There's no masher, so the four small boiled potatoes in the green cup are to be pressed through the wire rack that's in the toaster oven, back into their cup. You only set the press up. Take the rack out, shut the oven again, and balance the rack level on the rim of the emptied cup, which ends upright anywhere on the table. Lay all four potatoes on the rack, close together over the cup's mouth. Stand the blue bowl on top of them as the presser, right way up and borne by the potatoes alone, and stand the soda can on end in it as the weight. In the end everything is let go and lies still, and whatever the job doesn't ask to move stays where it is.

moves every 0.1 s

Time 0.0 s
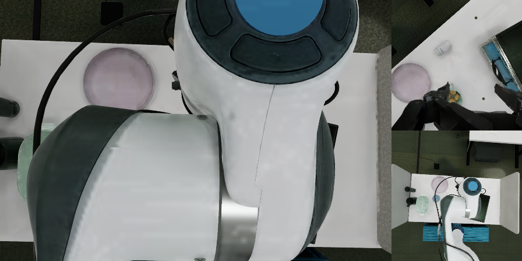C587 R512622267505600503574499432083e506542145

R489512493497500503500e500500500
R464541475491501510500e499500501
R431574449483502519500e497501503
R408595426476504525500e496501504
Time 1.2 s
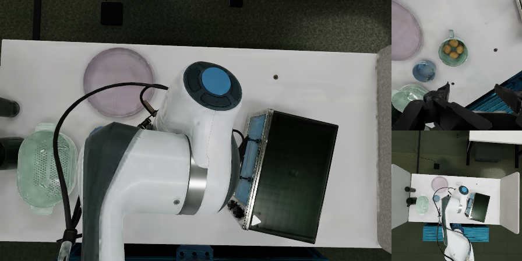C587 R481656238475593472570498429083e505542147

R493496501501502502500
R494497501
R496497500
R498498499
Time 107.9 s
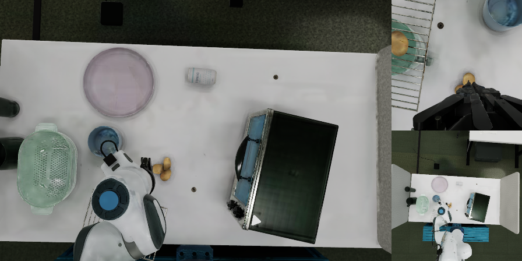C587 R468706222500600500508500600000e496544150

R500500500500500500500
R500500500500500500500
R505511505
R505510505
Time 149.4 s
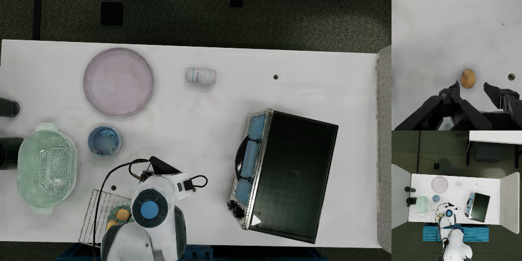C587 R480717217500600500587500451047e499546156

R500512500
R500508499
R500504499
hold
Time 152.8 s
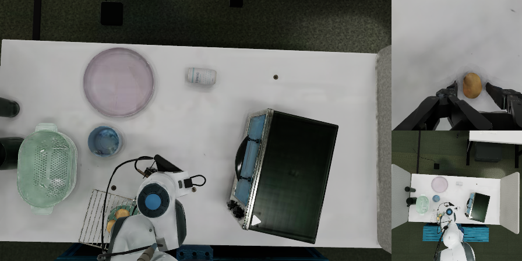C587 R480731217500600500584500445055e496555171

R501497499
R501497499
R501497499
R501497499
R501497499
R501497499
R501497499
R501497499500500500460
R501497499500500500460
R501497499500500500460
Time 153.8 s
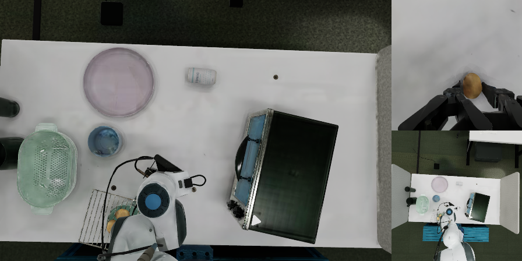C587 R480731217500600500584500445035e496555171

R501497499500500500463
R501498498499500500466
R501498497499500500467
R501499497499500500467
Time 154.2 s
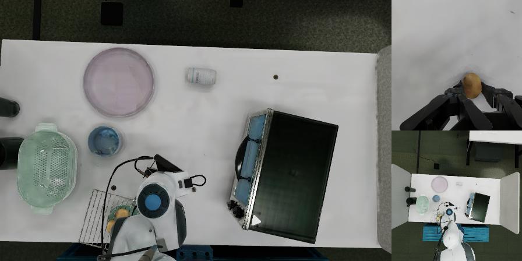C587 R480731218500600500584500445033e496554170

R501499497
R500500498
hold
hold
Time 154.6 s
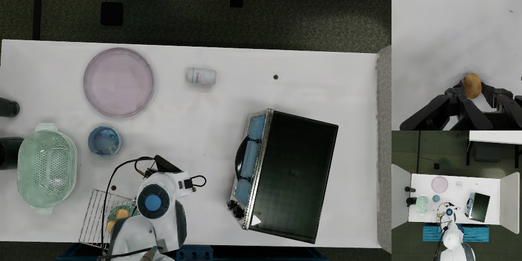C587 R480730217500600500584499445033e496554170

hold
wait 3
R500494501
R500487501
R499471501
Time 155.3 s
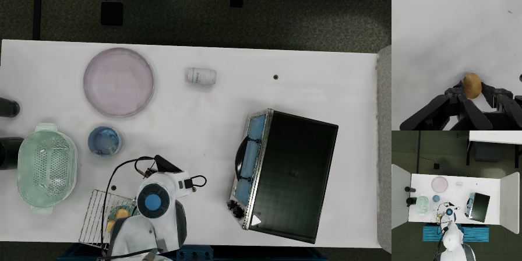C587 R481729217501600499584499445033e496553168

R499457501
R499443500
R499434498
R500430496
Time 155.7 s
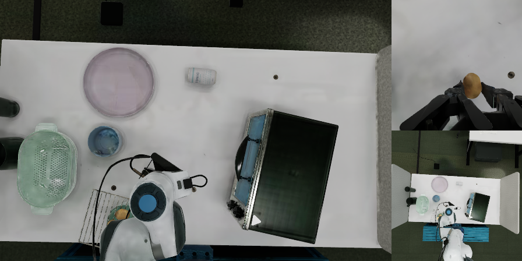C587 R480717218501600498584498445033e498546157

R499430495
R499451495
R498472496
R497492496
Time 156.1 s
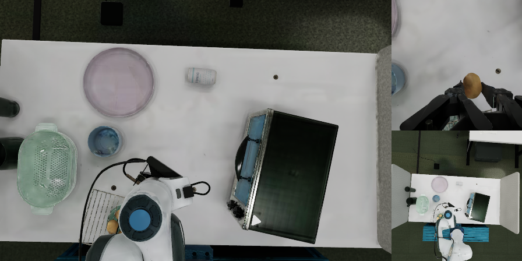C587 R481698217502600499584498445032e501540136

R497503497
R496506499
R495504502
R495504504
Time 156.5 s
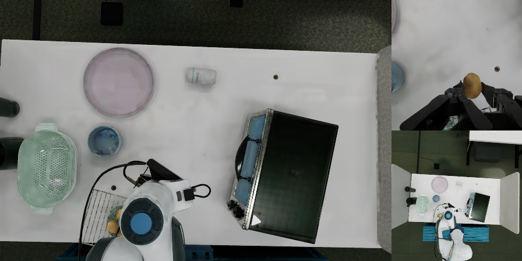C587 R481698216501600499584499445032e502540135

R497503504
R498503505
R499503505
R499504504
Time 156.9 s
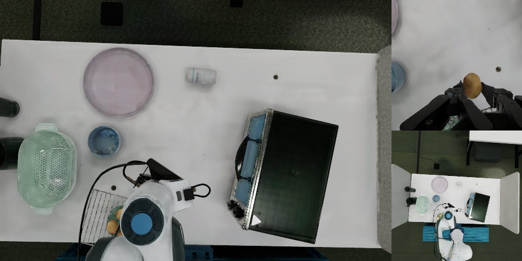C587 R481698216500600499584500445032e501540135

R499504502
R499503502
R499501502
R499499502
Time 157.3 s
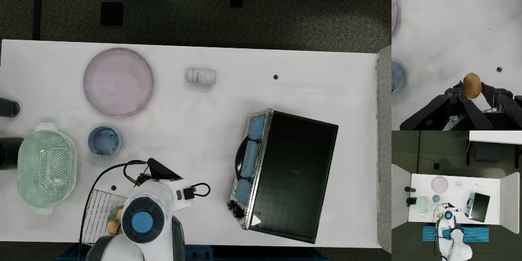C587 R480699216500600499584499445032e501540137

R499498502
hold
hold
hold
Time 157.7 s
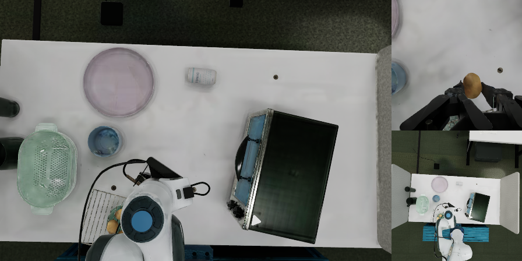C587 R480699217500600500584500445032e501540137

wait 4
R495499494500497500490e500499496
R481498482500490500490e500498487
R464496463500481500490e501497475
R448494441500471500490e504496461
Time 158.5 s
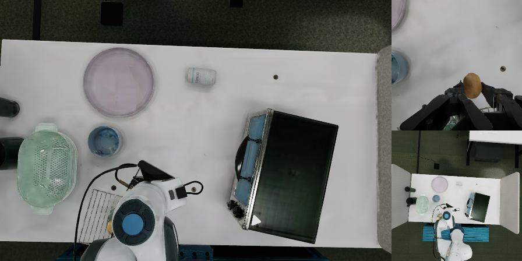C587 R474700213500600499590499456032e501540136

R442491423500465500490e511496447
R447488414502462500490e521496437
R459486414502463501490e530498435
R474487425503468501490e536500441
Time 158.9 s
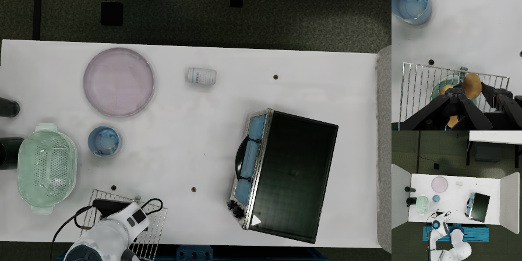C587 R456700191501600497600498492032e501540127

R488488445503477502490e534501452
R498490468503487502490e528502465
R503491484502493502490
R504492492501497501490
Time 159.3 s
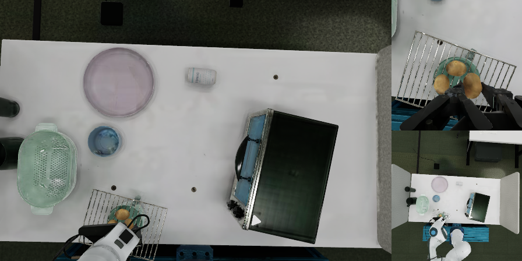C587 R454699181501600499600499507032e506539119

R503493494
R503494495
R503494495
R502494496
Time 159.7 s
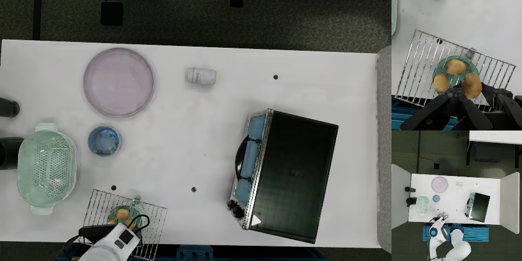C587 R454699181501600499600499508032e507540118

R502494496
R501496497
R501498499
hold
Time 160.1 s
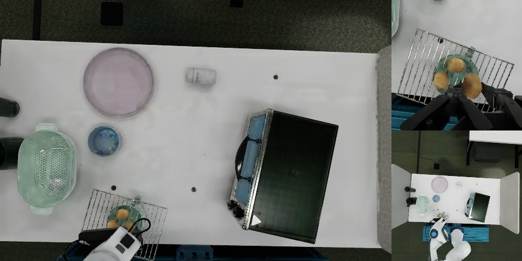C587 R454697180500600500600500509032e509540115

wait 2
R499502501
R499502501
R499502501
R499502501
R499502501
R499502501
R499510501
R499517501500501500490
R499522501
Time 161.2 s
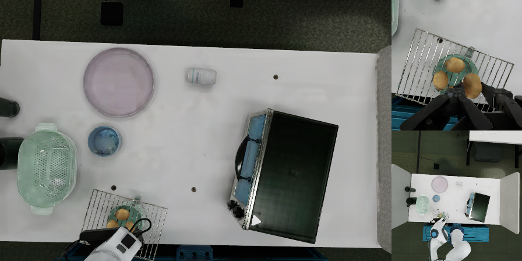C587 R455698180500600500600500509032e509540116

R499524501
R499523500500502500490
R498518500
R497516500
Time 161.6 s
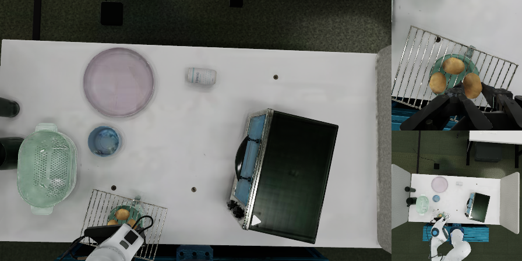C587 R455703180501600500600499508032e505539122

R497514501
R496514501
R496514501500502501490
R496512501
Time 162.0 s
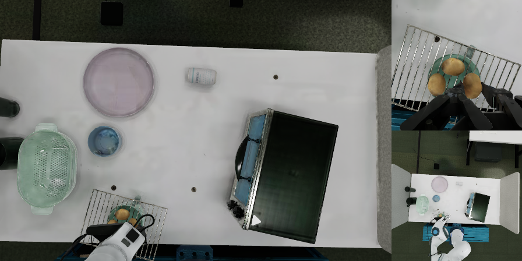C587 R455706180501600500600499507032e502539125

R496510501
R496507501
R496505502
R495504502
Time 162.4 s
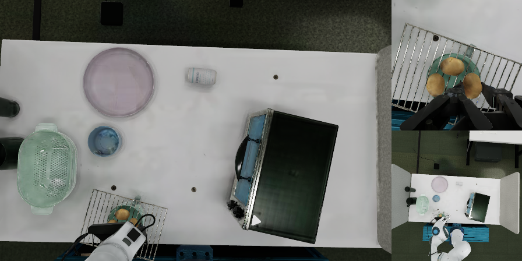C587 R455707179501600499600499507032e501539127

R495504502
R496504501
R498503501
R499502501
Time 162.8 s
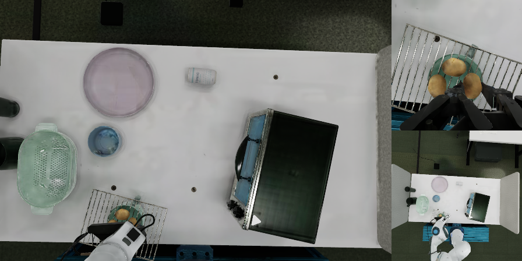C587 R455708180500600500600500506032e500540128

hold
hold
hold
hold
hold
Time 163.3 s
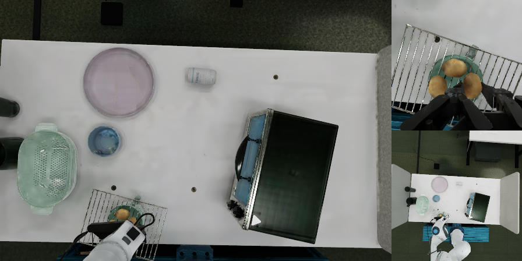C587 R454708180500600499600500506032e500540129

R500499500500500500514
R500499500500500500512
R500499500500500500512
R501499500500500500507
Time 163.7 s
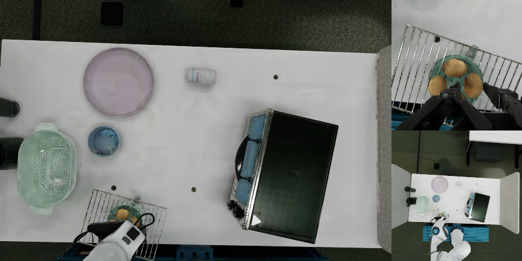C587 R454708180500600499600500506044e500540128

hold
hold
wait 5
R499478504500499500493
R498457509500497500493
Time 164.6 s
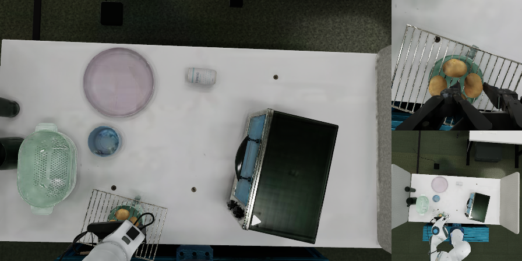C587 R454707180500600499600500507040e501540127

R495451522501493500494
R495453535502489500500
R498462543503487499500
R500477547502487498500
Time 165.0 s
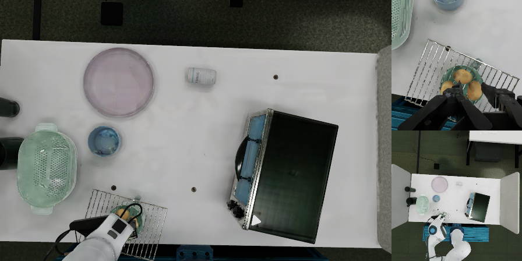C587 R449694189497600500599503517037e506539122

R499487549501488497500
R498495550500488496500
R497502552499488496500
R496507553499489495500
